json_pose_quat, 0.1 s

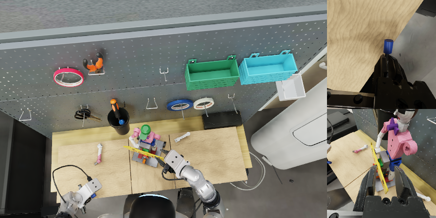R 255 12 298, 50 76 -42, 83 -56 -2, 29. L 78 315 64, 8 -14 -99, -83 -55 1, 7. Camera 75 -10 1257, 36 2 -93, 8 -100 1
{"right": {"position": [0.255, 0.012, 0.298], "rotation": [0.261, -0.745, -0.391, -0.473], "gripper": 0.029}, "left": {"position": [0.078, 0.315, 0.064], "rotation": [0.042, 0.879, -0.470, 0.065], "gripper": 0.007}}

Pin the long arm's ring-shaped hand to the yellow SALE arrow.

{"right": {"rotation": [0.261, -0.745, -0.391, -0.474]}, "left": {"position": [0.084, 0.323, 0.095], "rotation": [0.028, 0.881, -0.468, 0.068], "gripper": 0.000}}
